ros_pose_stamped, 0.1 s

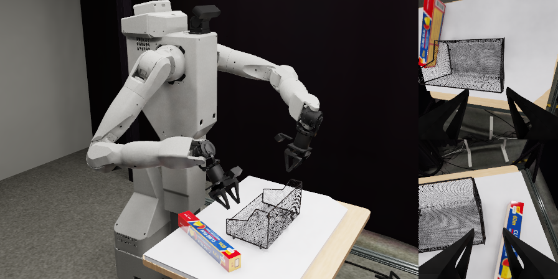R 484 -438 163, 63 -12 -76, -22 -97 -3, 55. L 605 -163 221, -25 -16 -96, 7 98 -18, 71. Base. Camera 1043 -1599 871, -46 82 -34, 87 49 0
right_pose: {position: {x: 0.4841, y: -0.4381, z: 0.1628}, orientation: {x: 0.933, y: -0.110, z: 0.342, w: 0.026}}
right_gripper: {position: 0.0551}
left_pose: {position: {x: 0.6045, y: -0.1629, z: 0.2214}, orientation: {x: -0.048, y: -0.988, z: 0.088, w: 0.120}}
left_gripper: {position: 0.0708}
base: {forward: 0.0000, left: 0.0000, turn_left: 0.000}

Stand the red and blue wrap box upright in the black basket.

right_pose: {position: {x: 0.4623, y: -0.4685, z: 0.1677}, orientation: {x: 0.929, y: -0.142, z: 0.337, w: 0.053}}
right_gripper: {position: 0.0666}
left_pose: {position: {x: 0.6059, y: -0.1773, z: 0.2319}, orientation: {x: -0.045, y: -0.985, z: 0.134, w: 0.103}}
left_gripper: {position: 0.0809}
base: {forward: 0.0000, left: 0.0000, turn_left: -0.001}
